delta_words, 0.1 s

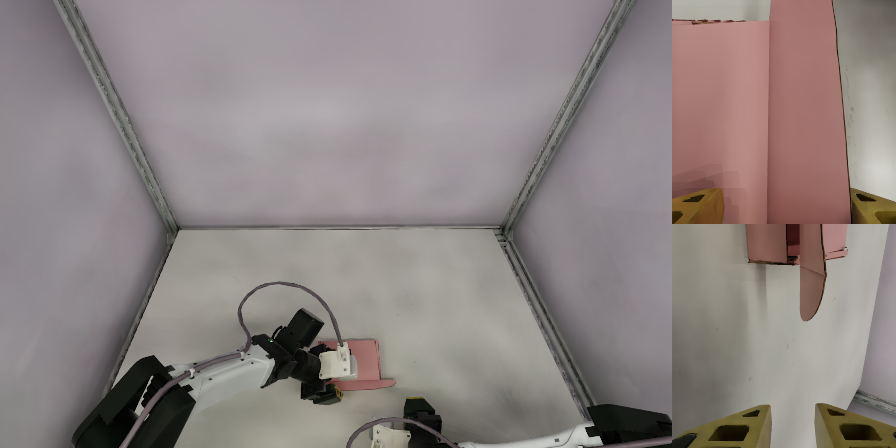R 167 774 226, 0 54 84, -2 -84 54, 17. L 10 801 286, 64 77 1, 2 0 -100, 47. Camera 861, 0 71 70, 100 -1 0

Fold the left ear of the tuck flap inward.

R right 0 open 1 L down 5 near 1 tipnear 1 tipleft 1 open 1
